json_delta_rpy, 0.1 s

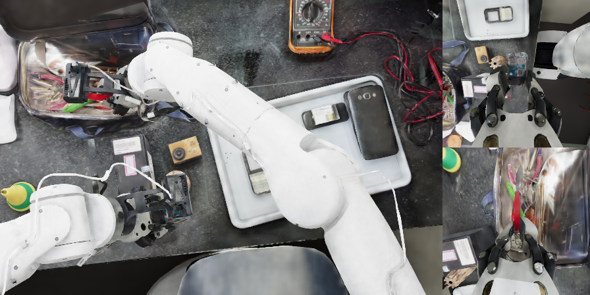R 514 208 80, 8 58 -81, 99 -15 -1, 10. L 264 110 153, 5 -53 -85, -100 -9 0, 35. Camera 192 17 1148, 18 -2 -98, -11 -99 0

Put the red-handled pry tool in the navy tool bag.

{"right": {"position": {"x": 0.1, "y": -0.1, "z": -3.4}, "rotation": {"roll": -0.4, "pitch": -0.3, "yaw": 0.3}, "grip": 0.03}, "left": {"grip": 0.24}}
